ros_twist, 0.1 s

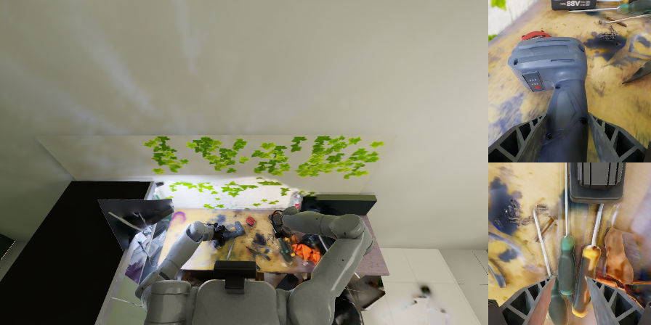R 396 -225 97, 6 2 -100, 40 -92 0, 30. L 425 91 43, 27 -65 -71, -92 -40 2, 39. Camera -103 -43 1277, 67 4 -74, 3 -100 -3

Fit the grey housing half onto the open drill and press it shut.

right_twist: {linear: {x: 0.012, y: 0.025, z: -0.015}, angular: {x: 0.02, y: 0.04, z: 0.07}}
right_gripper: {position: 0.030}
left_twist: {linear: {x: -0.067, y: -0.028, z: 0.006}, angular: {x: -0.01, y: 0.00, z: 0.03}}
left_gripper: {position: 0.020}
